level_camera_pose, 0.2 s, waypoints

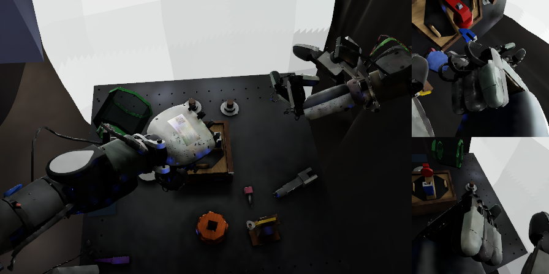R 159 536 478, -33 41 85, 65 -55 52, 45, tips 39 106 68, 42 36 74, 23 74 2, 36 73 -13, 47 71 -29. L -28 586 281, 38 92 -13, 62 -15 77, 25, tips 34 -96 76, 32 -43 79, 25 -73 17, 41 -70 5, 56 -67 -8. Camera 690, 0 86 50, 100 0 0
R540634370467541585565445552045t500500500i500500500m500500500r500500500l500500500 L493646320538592487562485577025t500500500i500500500m500500500r500500500l500500500

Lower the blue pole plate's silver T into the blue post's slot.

R540634370467541585565445552050i500501500 L497644323545588486550487585000t500499500
